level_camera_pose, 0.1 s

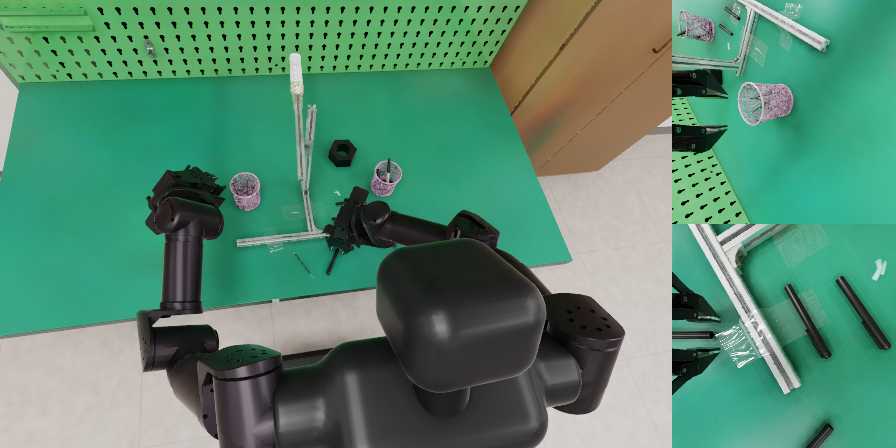R 139 1133 447, -1 100 0, 93 1 -37, 28. L -217 949 540, 30 79 54, -75 -16 64, 29. Camera 1154, 10 90 42, 99 -11 0
R535783362499600500593501463028 L446737385530579554425484564029

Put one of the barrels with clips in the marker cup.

R535785361500600500593500463024 L446737385530579554425484564030
